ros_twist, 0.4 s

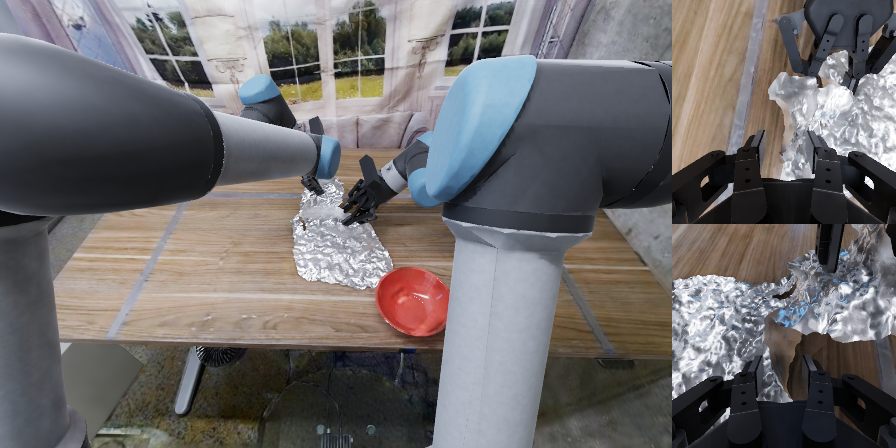R 639 4 46, -5 68 -73, 98 15 8, 36. L 680 83 120, 12 -36 -93, -99 -16 -7, 36. Camera 31 22 658, 68 1 -73, 1 -100 0

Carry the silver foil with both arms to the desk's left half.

right_twist: {linear: {x: 0.001, y: 0.000, z: 0.000}, angular: {x: 0.00, y: 0.00, z: 0.00}}
right_gripper: {position: 0.036}
left_twist: {linear: {x: 0.001, y: -0.001, z: 0.000}, angular: {x: 0.00, y: 0.00, z: 0.00}}
left_gripper: {position: 0.036}
